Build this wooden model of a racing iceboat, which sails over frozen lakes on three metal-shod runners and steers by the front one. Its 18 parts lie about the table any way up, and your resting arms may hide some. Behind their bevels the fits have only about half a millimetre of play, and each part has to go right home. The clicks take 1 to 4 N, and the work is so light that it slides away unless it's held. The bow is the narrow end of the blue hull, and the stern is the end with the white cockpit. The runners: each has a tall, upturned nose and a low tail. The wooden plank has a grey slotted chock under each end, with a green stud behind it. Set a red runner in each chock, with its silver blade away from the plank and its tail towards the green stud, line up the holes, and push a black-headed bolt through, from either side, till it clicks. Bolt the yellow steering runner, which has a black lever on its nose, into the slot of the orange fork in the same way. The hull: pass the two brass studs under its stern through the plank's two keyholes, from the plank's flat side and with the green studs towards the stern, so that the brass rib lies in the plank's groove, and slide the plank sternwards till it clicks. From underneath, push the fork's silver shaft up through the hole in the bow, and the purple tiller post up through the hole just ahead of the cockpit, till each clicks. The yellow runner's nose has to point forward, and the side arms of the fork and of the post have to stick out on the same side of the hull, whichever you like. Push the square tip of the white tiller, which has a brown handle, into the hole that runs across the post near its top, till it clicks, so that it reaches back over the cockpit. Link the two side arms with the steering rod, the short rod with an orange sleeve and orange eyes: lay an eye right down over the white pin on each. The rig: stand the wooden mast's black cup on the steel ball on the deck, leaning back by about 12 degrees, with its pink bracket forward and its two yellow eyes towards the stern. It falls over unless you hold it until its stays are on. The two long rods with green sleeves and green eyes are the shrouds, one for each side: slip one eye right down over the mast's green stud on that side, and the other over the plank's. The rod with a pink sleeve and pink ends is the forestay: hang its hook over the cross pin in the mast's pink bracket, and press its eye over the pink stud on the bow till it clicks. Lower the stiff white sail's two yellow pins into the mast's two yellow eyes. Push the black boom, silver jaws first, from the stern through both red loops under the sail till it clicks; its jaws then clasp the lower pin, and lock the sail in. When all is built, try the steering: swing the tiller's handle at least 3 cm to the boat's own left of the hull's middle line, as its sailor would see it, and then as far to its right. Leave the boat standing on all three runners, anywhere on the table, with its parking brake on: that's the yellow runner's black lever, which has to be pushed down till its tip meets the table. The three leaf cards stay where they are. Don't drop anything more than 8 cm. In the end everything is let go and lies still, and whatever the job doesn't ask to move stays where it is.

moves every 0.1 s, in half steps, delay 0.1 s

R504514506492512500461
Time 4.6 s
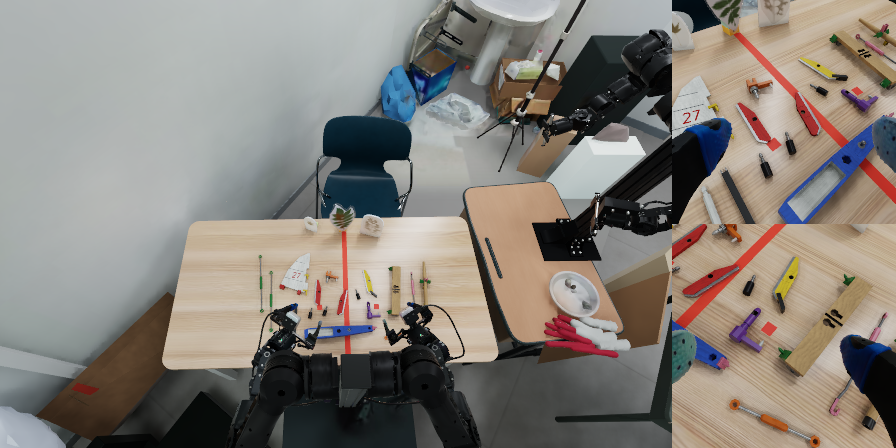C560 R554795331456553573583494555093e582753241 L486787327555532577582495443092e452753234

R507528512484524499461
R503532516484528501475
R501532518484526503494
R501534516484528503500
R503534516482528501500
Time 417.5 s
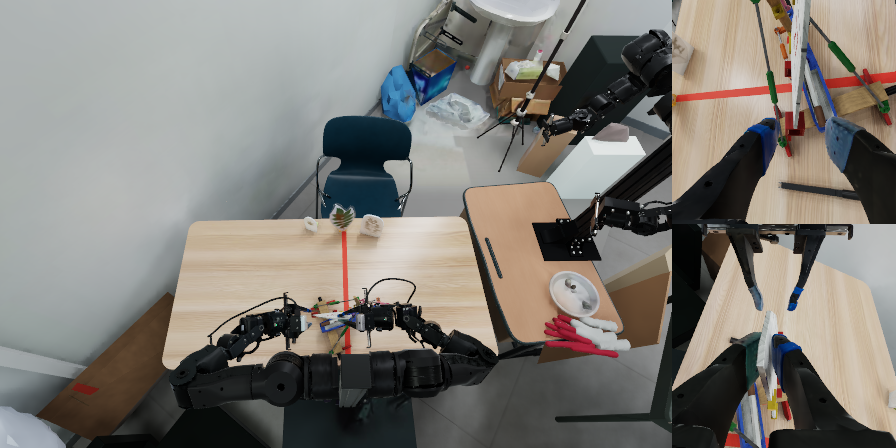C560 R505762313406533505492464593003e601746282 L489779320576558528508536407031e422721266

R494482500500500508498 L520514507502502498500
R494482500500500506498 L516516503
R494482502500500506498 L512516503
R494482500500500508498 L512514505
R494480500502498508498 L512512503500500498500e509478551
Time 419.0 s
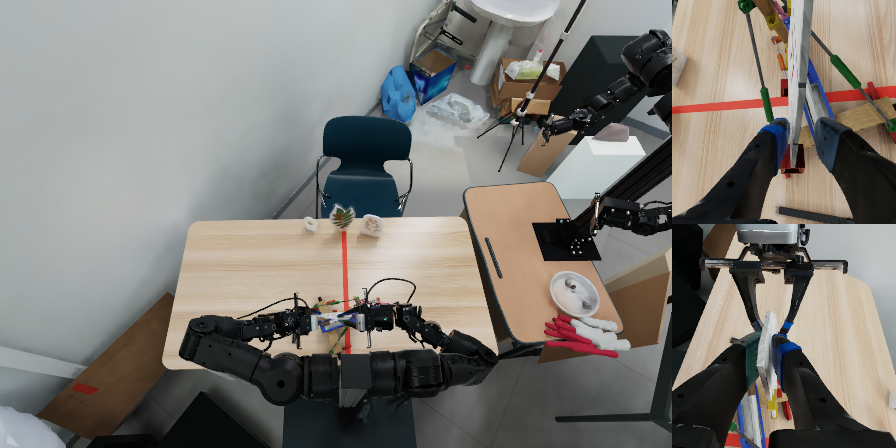C560 R505762313406533504491464593003e601746282 L496784322578556529508537407003e426712288

R494482504502500508498
R494482504502500508498
R494480502502500508498
R494482502500500508498
R494480502500500508498
R494482502502500508498
R494482502502500508498
R494480502500500508498
R494480502500500508498
R492480500500500508498
R492480500500500508498
R494482502500500508498
R494482502500500508498
R494480502502500508498
R494480502502500508498
R494482502502500508498
R494482502500500508522
R494480502500500508522
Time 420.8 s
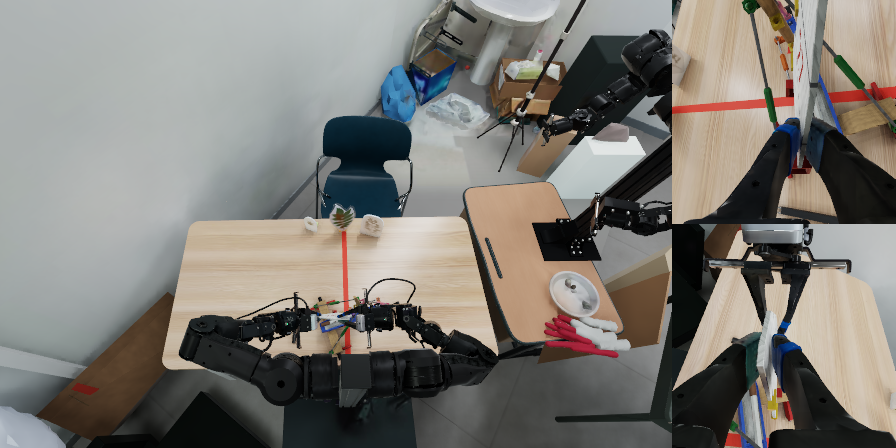C560 R505762313406533504491464593009e601746282 L496785322577557529508536407003e426712288

R494482502502500508515
R494482502502500508500
R494482502502500508500
R494482502502500508500
R494482502500500508500
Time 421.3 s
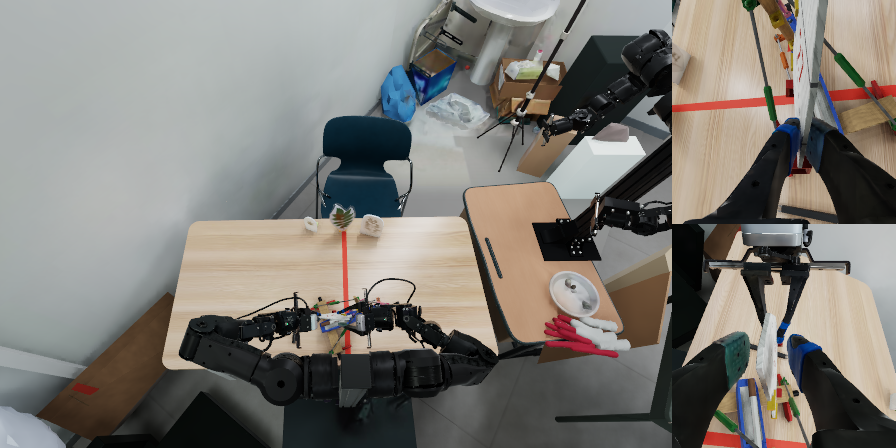C560 R505762313406533504491464593023e602744281 L496785322577556529508536407003e426712288

R522474499500500508500 L498492498498498498498
R552468495502500506500 L494482498496498496498
R556470495 L494480500496496496498
R554470493502500506500 L492494498496496494498
R558470493500500508500 L490506495492494492498
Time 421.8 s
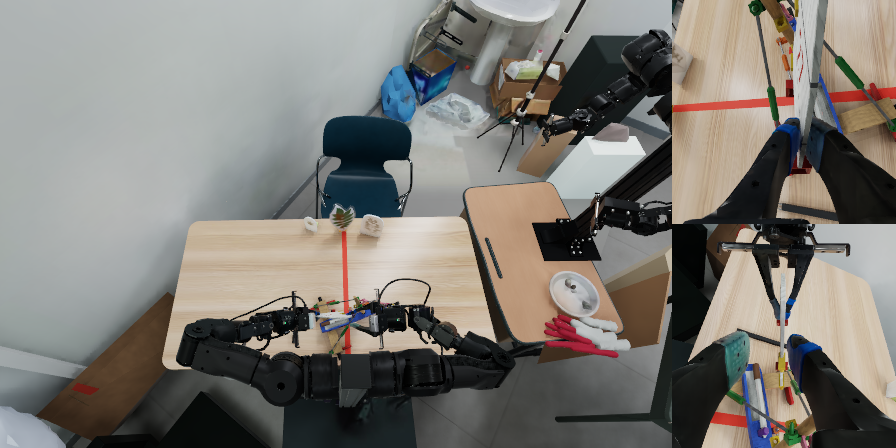C560 R516759311405532504491464593023e607731278 L495782322579554528509535407003e425711285

R562474495 L488514495490492491498e503500510
R558502505500514504500 L484518495488492491498e505500514
R552528511496524504500 L482520493488494491498
R536530504492520504500 L484516497490494493498
R523536511494522506500 L486518495490492493498
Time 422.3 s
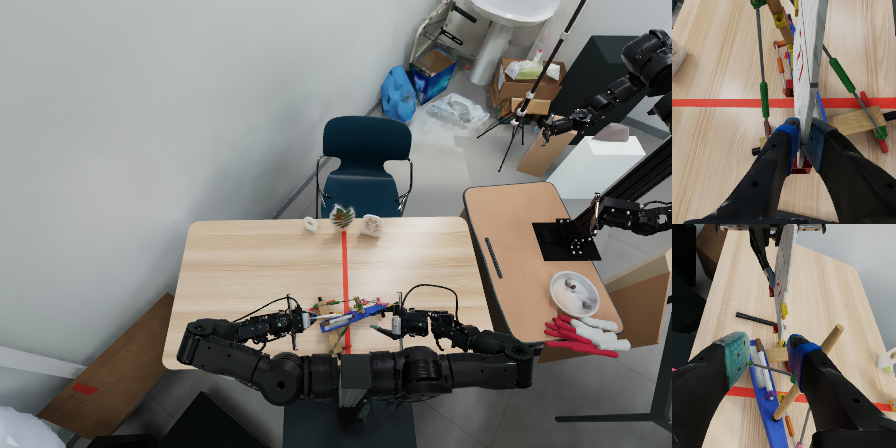C560 R530762312406532513502467594023e609713276 L492785321582550528516526405003e425712287

R517548517496528508500 L484518495488492491498
R509534513496522508500 L486516495490494493498e505502518
R507536514494522508514 L486514499492494494498e507500520
R509546522496530508514 L484518493488494491498
R505536516496524508507 L484518495490494495498
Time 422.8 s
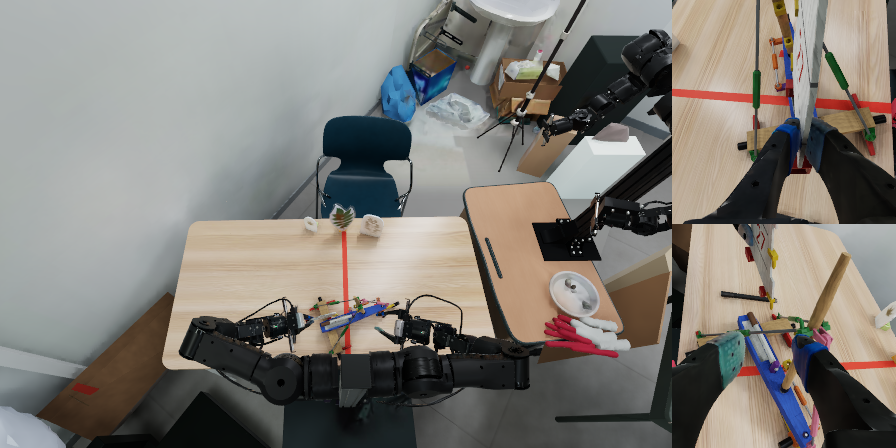C560 R535775316411532531522471593036e609719275 L489788319584546528523517404003e426714289

R505536516496524508500 L486518495490494493498
R507548524496530508500 L486516495491492489498
R505536516496524508500 L486516495492494494498e511504523
R505536518498524508500 L488514495490494493498e527496556
R509548524496530506500 L484514493488494497498
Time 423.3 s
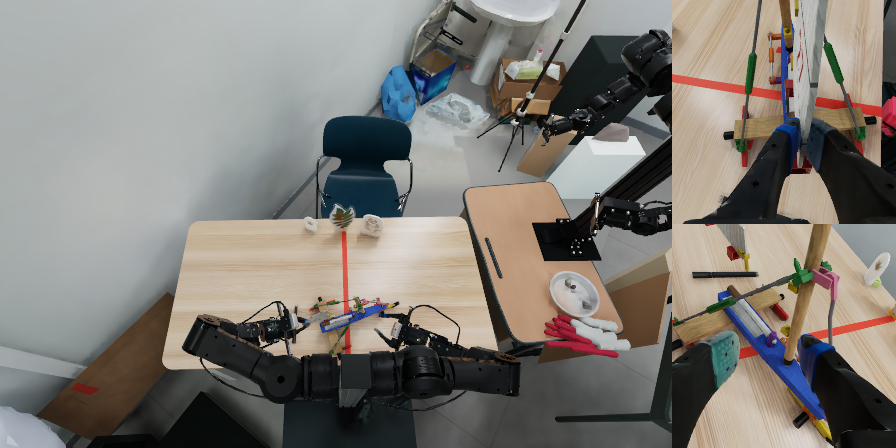C560 R537787319418533546540476588037e608729273 L487790319586541530529508405003e427716293

R505532518496522506500 L484514491492498502498
R499502512502508506500 L492506498e509498517
R497488512504504506500 L498502500e509498515
R495486512504504506500 L498504498
R495486510504504506500 L496502500
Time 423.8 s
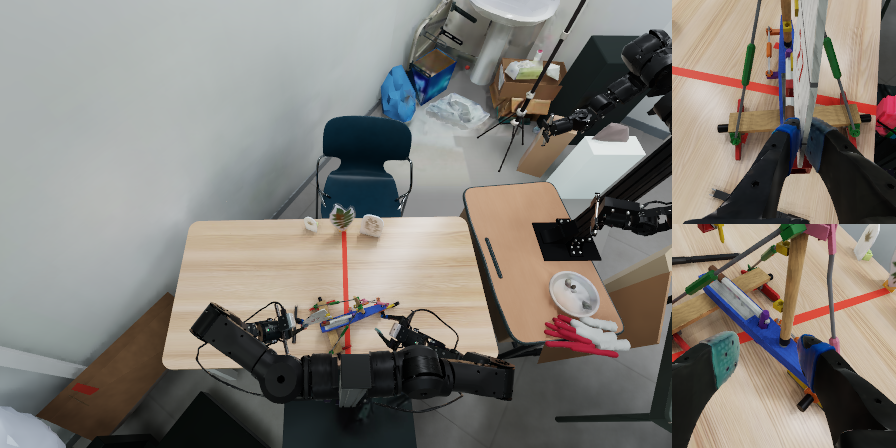C560 R538793320422535552547479586037e607734271 L485792318586542529529505405003e431715299

R495486510504504506500
R495486510504502506500
R495486510504502506500
R495486512504504506500
R495486512504504506500
R495486512504504506500
R495486512506502506500
R495486510504502506500
R495486510504504506500
R493486510504504506500
R493486510504502506500
R493486510504502506500 L498500500e498500498
R495486512504502506500 L488500503500498504498e496494492
R495486512504504506500 L474498507502494508498e491488483
R493486510506504506500 L461496510501492510498e487482473
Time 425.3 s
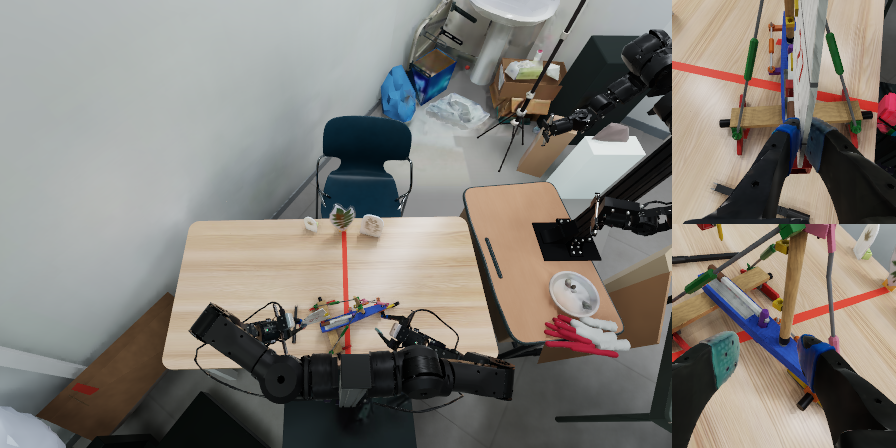C560 R538793320422535552547479586037e607734271 L482792319584545531532506405003e430714297

R493484510506502506500 L454494508501492510498e484480465
R493486510504502508500 L445492509501490512498e482478457
R495486510504502506500 L441494509501486512498e481480449
R495486510504504506500 L446492505501484510498e481486443
R493486510504504506500 L452496499500484508498e481494439
